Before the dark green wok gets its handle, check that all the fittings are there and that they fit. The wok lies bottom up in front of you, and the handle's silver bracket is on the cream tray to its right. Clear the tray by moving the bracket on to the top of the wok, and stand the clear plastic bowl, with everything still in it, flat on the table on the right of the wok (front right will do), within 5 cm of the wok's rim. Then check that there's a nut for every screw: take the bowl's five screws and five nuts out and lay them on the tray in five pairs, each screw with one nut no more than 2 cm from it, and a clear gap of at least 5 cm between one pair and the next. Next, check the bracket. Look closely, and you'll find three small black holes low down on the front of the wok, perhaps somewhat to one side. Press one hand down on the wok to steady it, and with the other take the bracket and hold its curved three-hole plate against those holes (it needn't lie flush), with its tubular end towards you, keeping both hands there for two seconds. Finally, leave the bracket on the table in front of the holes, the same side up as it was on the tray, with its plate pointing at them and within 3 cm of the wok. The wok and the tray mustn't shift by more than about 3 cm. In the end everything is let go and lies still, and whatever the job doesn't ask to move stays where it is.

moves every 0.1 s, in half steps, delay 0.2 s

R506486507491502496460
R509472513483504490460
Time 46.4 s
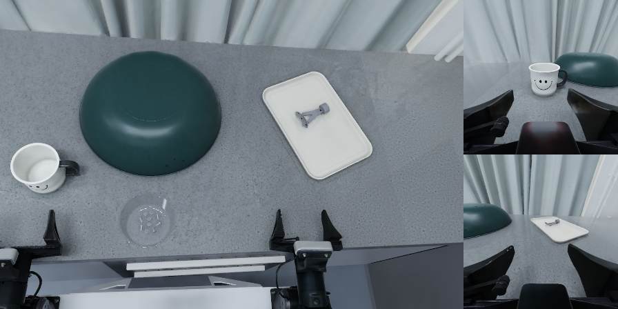C565 R572698299499512599600494501100 L423699292492512599600501507100

R516450527474506485460
R520420538474506481471
R523412555470504479484
R525416567468502478500
R526428576469498481500
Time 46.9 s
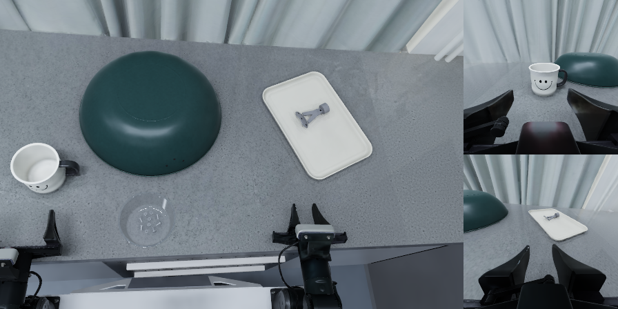C565 R574694304503534594599488501037 L423699292492512599600501507100

R525436583474494485500
R518446573480490491500
R518452575484488492500
R519458580485486495500
R522460584485486495500
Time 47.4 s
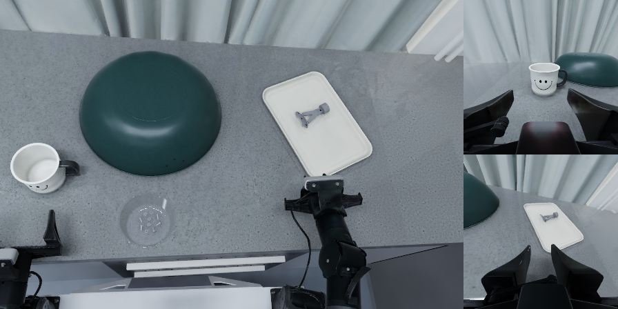C565 R578687319504554584597478509037 L423699292492512599600501507100

R522464584488484497500
R525468583489484499500
R524468580491484500500
R525474578495482502500
R527476575496480503500
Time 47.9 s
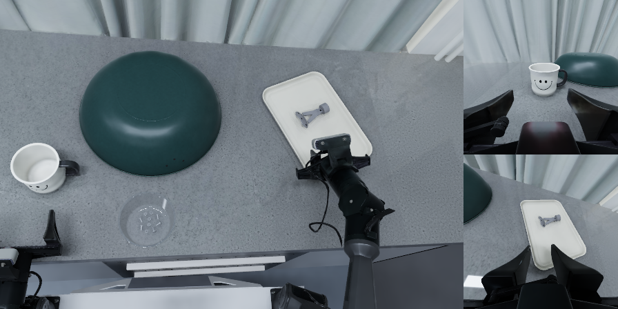C565 R585688337498567574595479522037 L423699292492512599600501507100

R526478572498480504500
R525478569502480505500
R525478567504478506500
R525476565506478507500
R523476559507478508500
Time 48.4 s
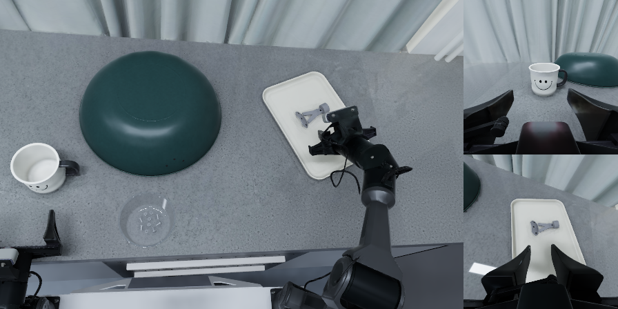C565 R593694353489573568593483533037 L423699292492512599600501507100

R518472551510478507500
R512464539512480508500
R505456531514482507500
R498446523514484507500
R492440516514486507500
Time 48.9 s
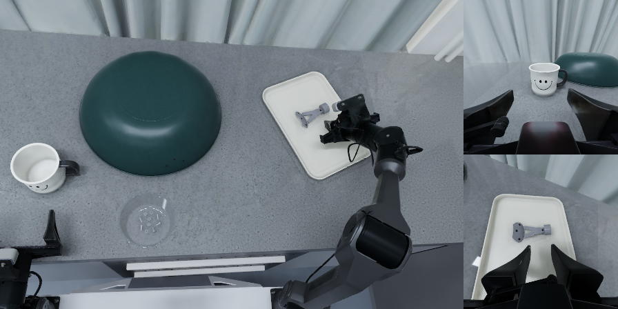C565 R602703365481574564590486542037 L423699292492512599600501507100

R488436512514486507500
R487432509514486507500
R485430508514486507500
R484428506514488507500
R484428506514488507500
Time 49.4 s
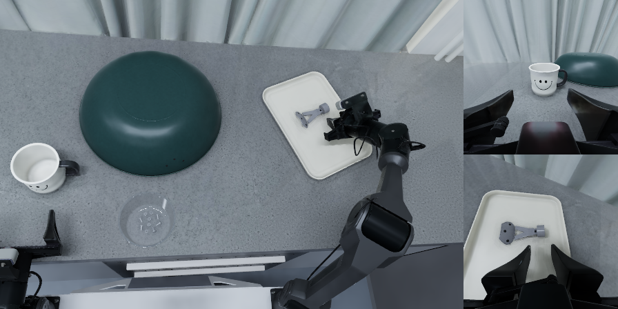C565 R605707369478574564588487545037 L423699292492512599600501507100

R484426506514488507500
R479422501514488507500
R477420498514488507500
R473416496514490507500
R471416495515490505500
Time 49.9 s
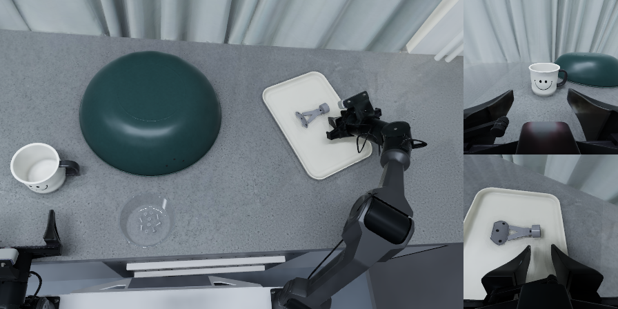C565 R607709371476573564588488547037 L423699292492512599600501507100

R472414493515490505500
R472414493515490505500
R472414493514492507500
R472414493514492507500
R472416493514492507500
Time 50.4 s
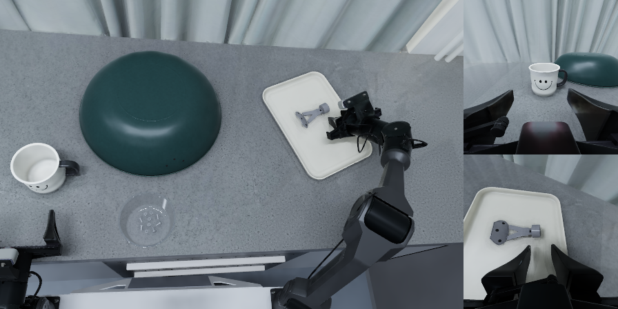C565 R607709371476573564587488547037 L423699292492512599600501507100

R472416493514492507500
R472414493514492507500
R472416493514492507500
R472416493514492507500
R472414493514492507500
R472416493514492507500
R472416493514492507500
R472414493514492507500
R472416493514492507500
R472416493514492507500
R472416493514492507500
R472416493514492507500
R472416493513492506500
R476424495512492503500
R481444493510492502500
R486460493505494503500
R486464493505496503500
R484464492505494503500
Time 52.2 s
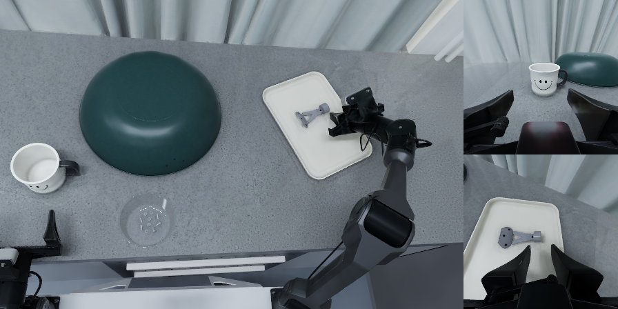C565 R606703371474570566587487548037 L423699292492512599600501507100

R486464493505494503500
R481466498505494503500
R479468503505494503500
R478470505505494503500
R473470509507494503500
R470474512507494503500
R472476511505494503500
R474476512505494503500
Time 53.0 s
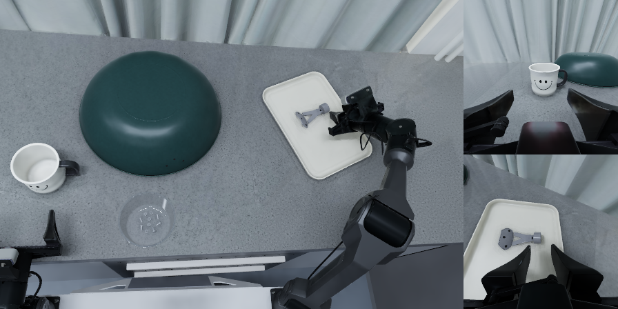C565 R605702372473570567587487548037 L423699292492512599600501507100

R473476514505494503500
R476474513508496502500
R476474513508496502500
R475474515507496503500
R474476512505494503500
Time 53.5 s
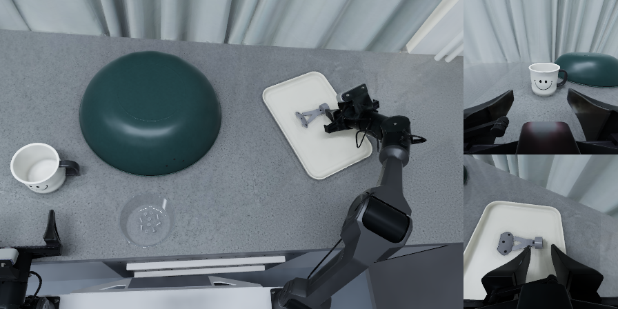C565 R603703375473569567587487548037 L423699292492512599600501507100

R474476512505494503500
R474474512508494502500
R476472513508496502500
R478474509508496502500
R479480508505494503500
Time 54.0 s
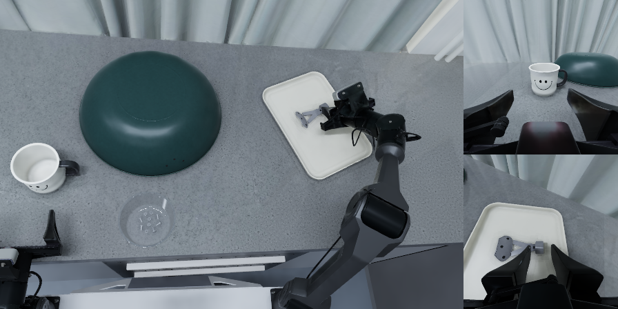C565 R601705377472569567586487549037 L423699292492512599600501507100

R480480506505494503500
R480484504505494503500
R483482503506494501500
R482482500506494501500
R481486498505496503500
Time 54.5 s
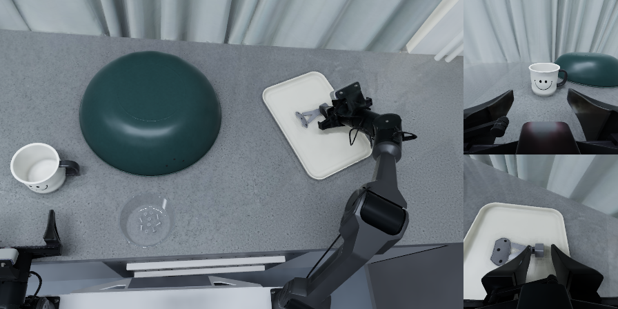C565 R601707379472568568587487548037 L423699292492512599600501507100

R481490498505496503500
R480488499505494503500
R479476499505494503500
R475464497505494503500
R474458494504494502500
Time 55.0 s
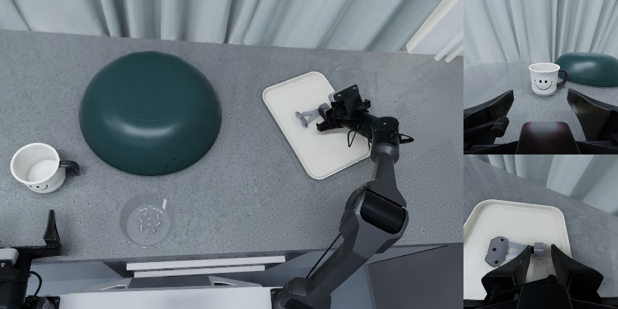C565 R601710379473568569587486548037 L423699292492512599600501507100

R472454493504494502500
R474454494505494503500
R477456493506492501500
R477460493504492500500
R478460494504492500500
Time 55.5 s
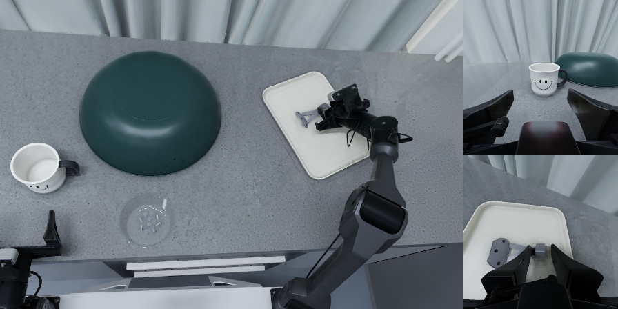C565 R600709379473568569587487547037 L423699292492512599600501507100

R478460494505494503500
R478460494506492501500
R478460494504492500500
R478460494506494501500
R478460494505494503500
R478460494506492501500
R478462494504494502500
R478462494504494502500
R478460494505494503500
R478460494506492501500
R478462494504492500500
R478462496506492501500
R478460494506492501500
R478462494504492500500
R478462494506492501500
R478460496506492501500
R478460494506492501500
R478462494505494503500
R478462494505492503500
R478460494506492501500
R478460494506494501500
R478460494505494503464
R478462494505494503464
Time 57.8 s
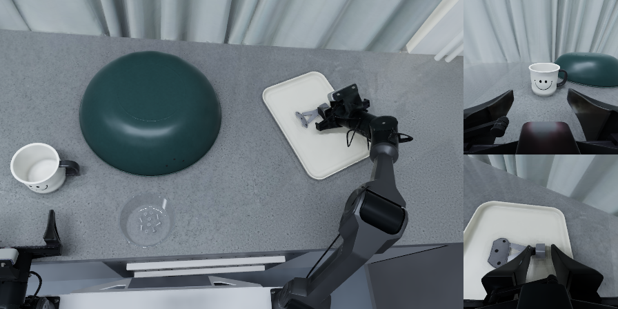C565 R600709379473568568587487547037 L423699292492512599600501507100

R478462496505494503480
R478462496504492502484
R478462494505492503484
R478462496506492501484
R477440493504492500490
R473416492504494502490
R446406488502498501490
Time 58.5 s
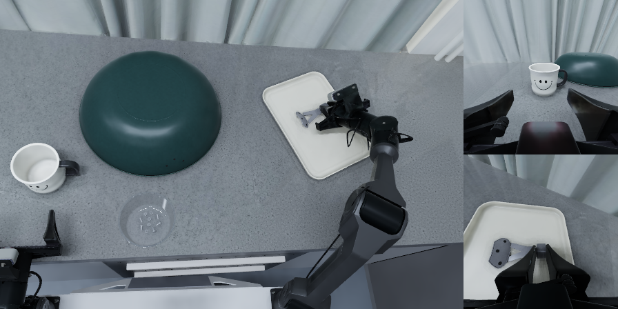C565 R600709379473568568587487547017 L423699292492512599600501508100

R422402483503502499490
R427420485
R425432486504506500490
R425438486504512497490
R431442487504514497490
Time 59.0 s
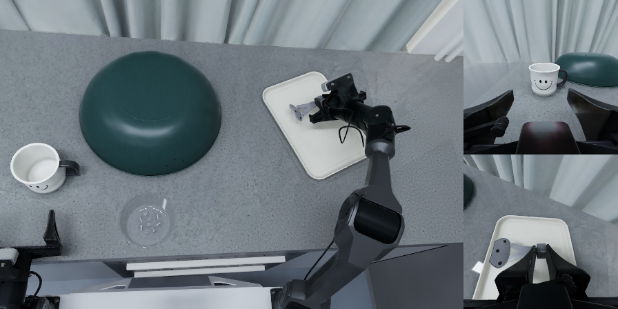C565 R590698378474569568588487546017 L423699292492512599600501507100

R425434486506514496490
R423432485507514494490
R434434489508514493490
R438430490511516492490
R435426491511518490490
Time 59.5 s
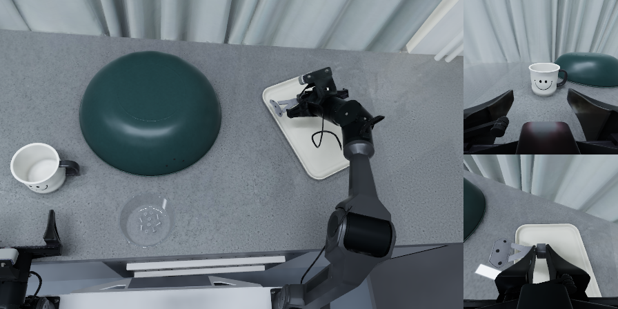C565 R574693375482572567592487538017 L423699292492512599600501508100

R444426496513518491490
R436412496516520490490
R425398495519520489490
R426394493520522490490
R430396493522522491490
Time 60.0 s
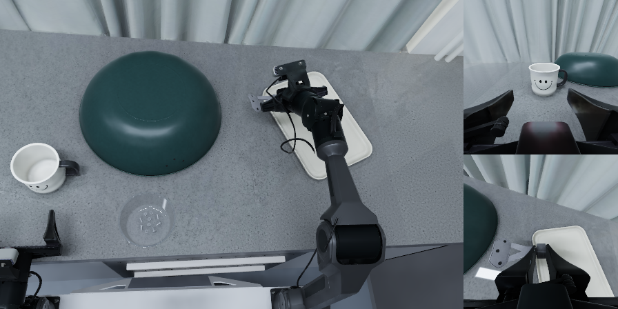C565 R559687373494574567595483527017 L423699292492512599600501507100

R444406496521520492490
R445420494523518493490
R442430492523518493490
R446434492525516494490
R442438492526516497490
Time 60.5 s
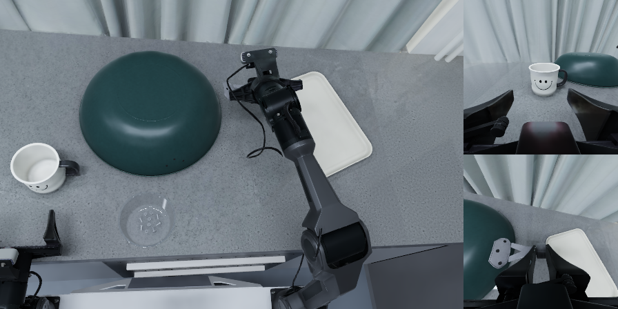C565 R542677370505570571597480513017 L423699292492512599600501507100

R439442489527514499490
R441444490529514500490
R440446487529514500490
R439444489529516500490
R440444487529516500490
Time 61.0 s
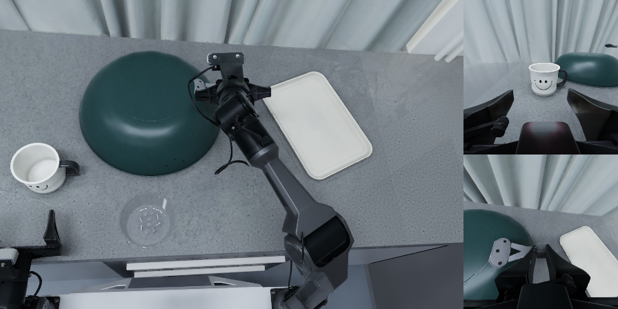C565 R524677366508566575599484503017 L423699292492512599600501507100

R444442487529516500490
R452442488529516500490
R465440490527514499490
R478438494526514497490
R494434499526512497490
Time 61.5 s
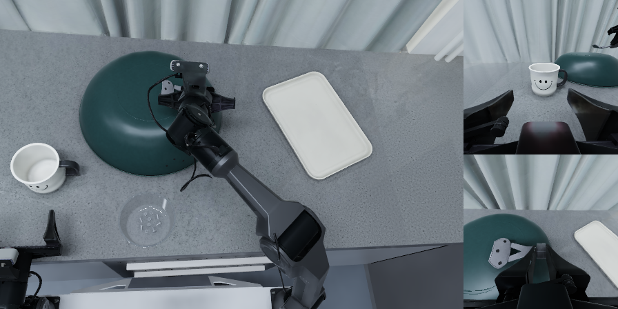C565 R507678362511562577599489495017 L423699292492512599600501507100

R502434501526510497490
R505432503526508497490
R507432503524508496490
R510432502525508494490
R512432503525508494490
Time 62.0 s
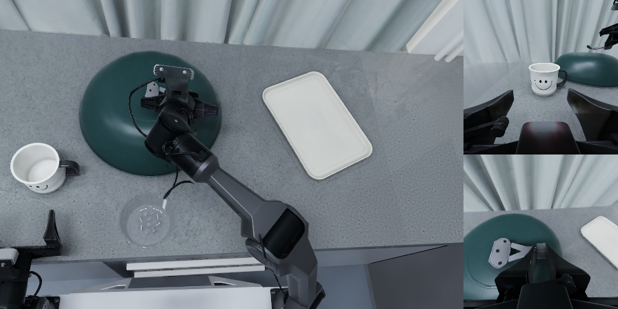C565 R500679360512561578599492491017 L423699292492512599600501507100

R514432504525508494490
R514430504525508494490
R517430506525508494490
R523428507525508494490
R527426508523508493490
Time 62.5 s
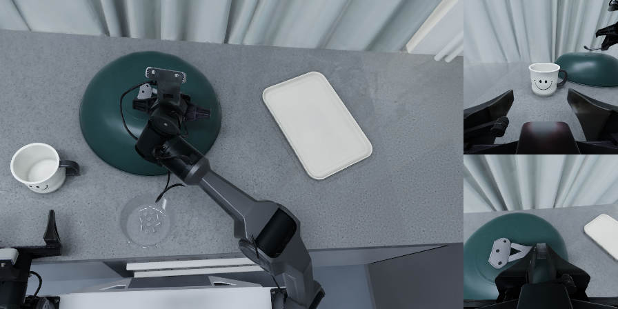C565 R496681359512561579599494490017 L423699292492512599600501507100

R529426509523506493490
R531426508524506491490
R531428508524506491490
R531428508524506491490
R530428507522506491490
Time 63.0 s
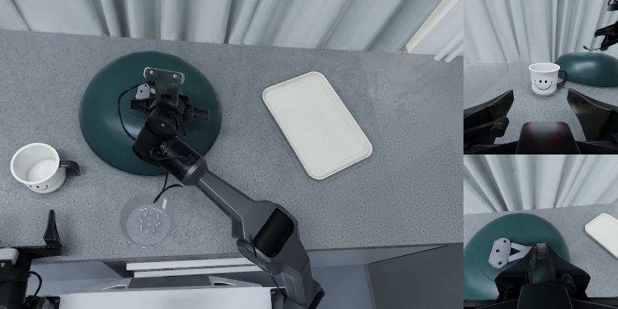C565 R496680359512560579599494489017 L423699292492512599600501507100

R530428507522506491490
R530428507522506491490
R530428507523506493490
R530428507523506493490
R529428509523506493490
R529428509522504491490
R530428507522504491490
R530428507524504491490
R529428509523506493490
R529428509523506493490
R529426509524504491490
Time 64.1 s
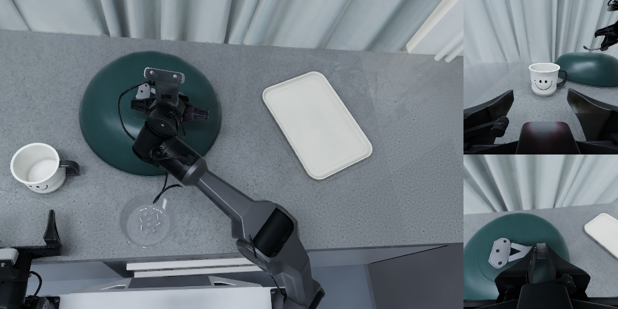C565 R496681359513560579599494489017 L423699292492512599600501507100

R529426509524504491490
R529426509523504493490
R529426509523504493490
R529426509524504491490
R527426508524504491490
R529426509523504493490
R529426509523504493490
R527434508524504491490
R526442510524504491490
R524448509524502491490
R523448511524502491490
R523438511525502494490
R523432511525502494490
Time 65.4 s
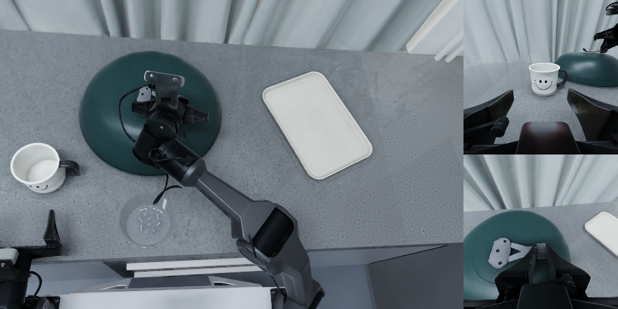C565 R496684359513560579599493489017 L423699292492512599600501507100

R524432509523502493518
R524432509521502492518
R524432509522504491513
R526432510522504491500
R527432508521504492500
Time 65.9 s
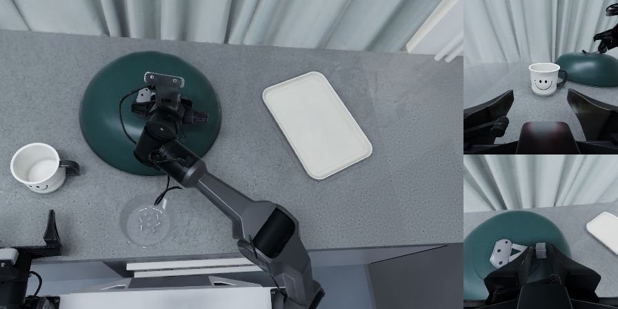C565 R496684359512560579599494489034 L423699292492512599600501508100

R527432508521504492500
R525406499527504495500
R526382488531504499500
R526368468530502501500
R529360454530498503500
R529398439514490498500
R529438430501484494500
R529456454502488492500
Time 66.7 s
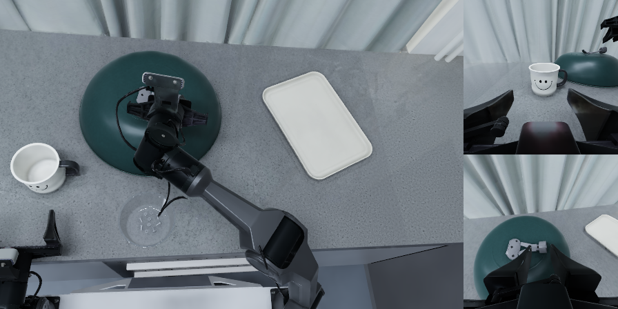C565 R495672351505557582600501493034 L423699292492512599600501507100

R526474455496486489500
R522486449492480489500
R522478464498484490500
R517480459497482492500
R516488452493478492500
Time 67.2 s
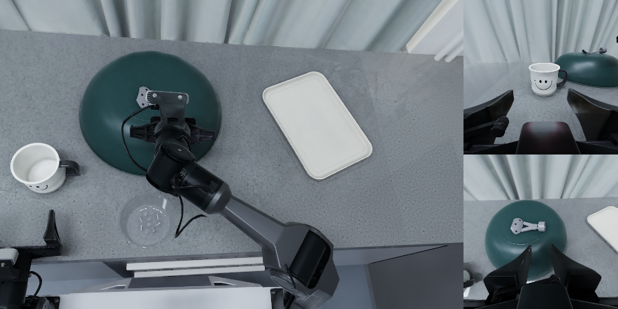C565 R496676338496570571600500506034 L423699292492512599600501508100

R516482466499482493500
R515488459494480493500
R514494451493476492500
R513490464497480492500
R510496460494480495500
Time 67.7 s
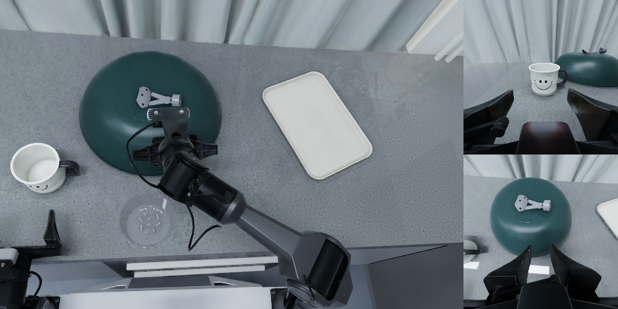C565 R496680326488580559598501519034 L423699292492512599600501508100

R510504451489478495500
R510502460491480496500
R509504453489478495500
R509506449486478496500
R510504456489480495500
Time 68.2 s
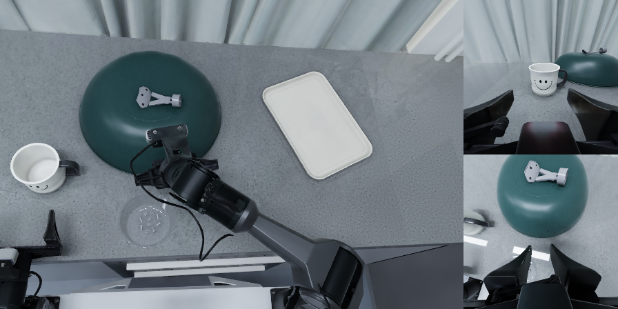C565 R495685314480588543595506531034 L423699292492512599600501508100

R511504459491482496500
R513504464494482495500
R513504468494484495500
R512502475496486494500
R511500481498488495500
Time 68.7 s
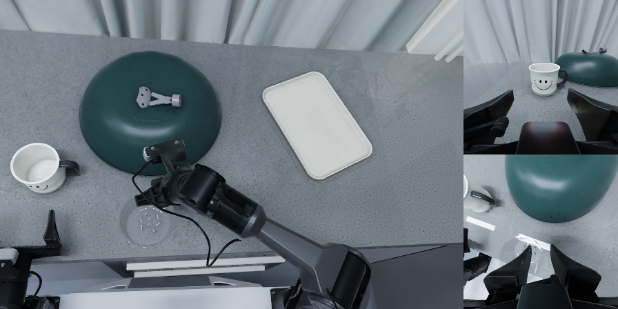C565 R495688304474593528590512541034 L423699292492512599600501508100

R511498485500490496500
R512498488500490496500
R512498488503492495500
R512498488503492495500
R512498488501492494500
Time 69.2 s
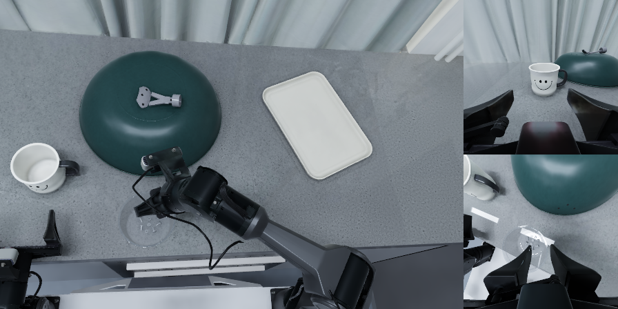C565 R494689299472594521588516545034 L423699292492512599600501508100

R512498493503492495500
R512496497504494495500
R514496502504496495500
R514494504506496496500
R513494506507496494500
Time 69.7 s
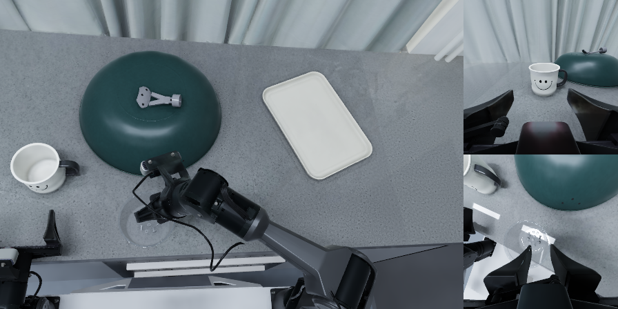C565 R494690297472594517587517547034 L423699292492512599600501507100

R513494506507498494500
R512492508507498494500
R512492508507498494500
R512492508509498495500
R512492508509498495500
R512492508509498495500
R513492510509498495500
R513492510507498494500
R511492510509498495500
R512492508509498495500
R512492508509498495500
R513492510509498495500
R511492510509498495500
R511492510509498495500
R513492510509498495500
R513492510507498494500
R512492508509498495500
R512492508509498495500
R512492508509498495500
R513492510509498495500
R513492510507498494500
R515500510510506494500
R519506507511512490500
R523516507512522488500
R524520509515528487500
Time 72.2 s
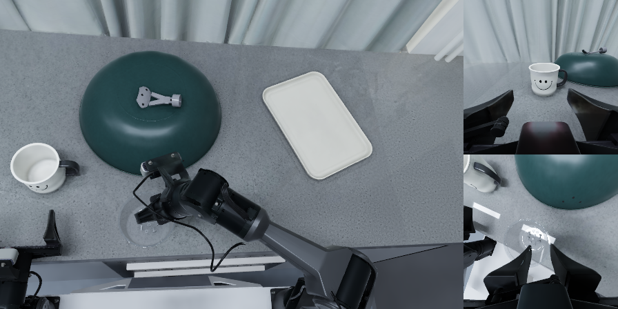C565 R495691296474595517588516545034 L423699292492512599600501508100

R521522512515526487500
R517522515516520490500
R514526518514510493500
R511532519512502493500
R508532520512498494500
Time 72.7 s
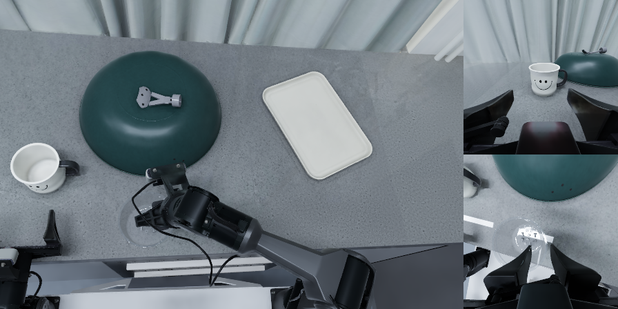C565 R497698294481595524595511529034 L423699292492512599600501508100

R507532519512496494500
R508520520512496493500
R509508518512496493500
R511500519512498493500
R511498519512498493500
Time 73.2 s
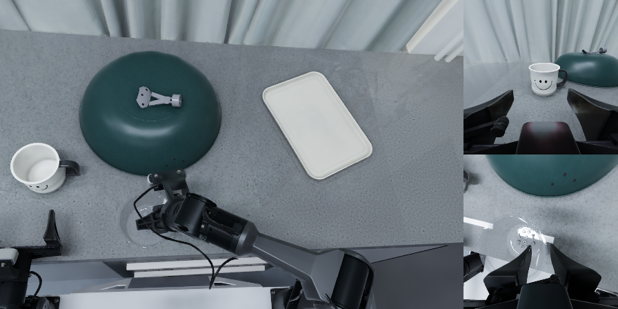C565 R497703294481595524595512529034 L423699292492512599600501508100

R512498517511496492467
R510498516511496492467
R510498516511496492482
R512498517511496492500
R512498517511496492500
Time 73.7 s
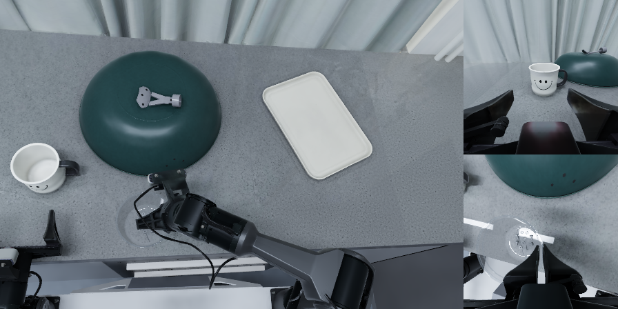C565 R497703295481595524595512529005 L423699292492512599600501508100

R513498515511496492500
R515480516511496492496
R516464517511498490496
R530458525510496489496
R543458536509494491496
R560470551509492491496
R573480561508492493496
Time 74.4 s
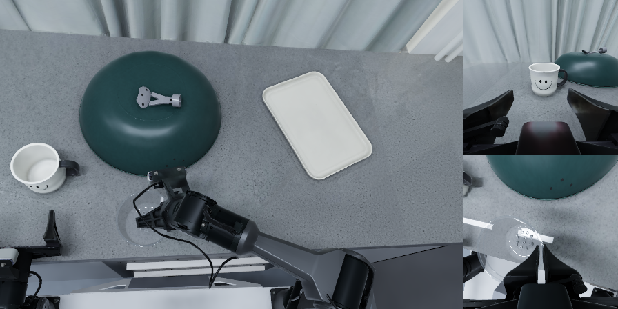C565 R498699296482595524595510530005 L423699292492512599600501508100

R581488563508492493496
R586494561506490492496
R583494559506490492496
R582494557505490494496
R582496555505490494496
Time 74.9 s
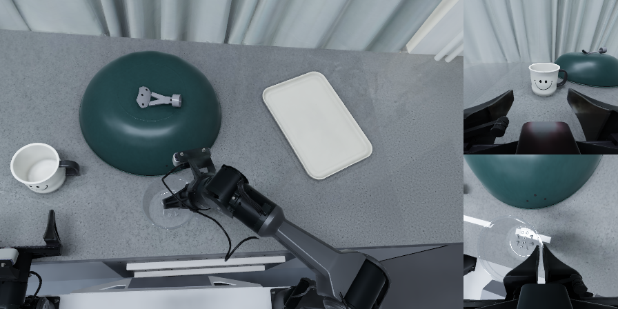C565 R512698306482596522594510533005 L423699292492512599600501508100

R584496551505488494496
R582498550504488495496
R581498549504488495496
R573500550504490495496
R567500550502490496496
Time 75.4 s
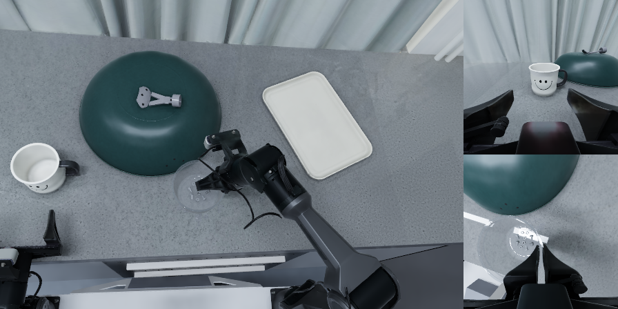C565 R528698317480596521592511537005 L423699292492512599600501508100

R562502552502492496496
R556502551501492498496
R539502534500492496496
R533502529500492496496
R530502525499494497496
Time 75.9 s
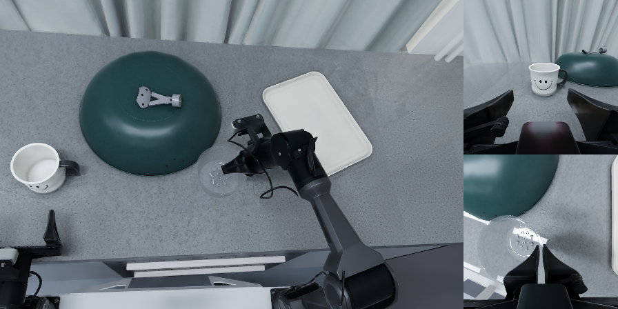C565 R538698327477595521591513540005 L423699292492512599600501508100

R530502525497494496496
R528502520497496496496
R521500512498496495496
R518500509497496496496
R518498509
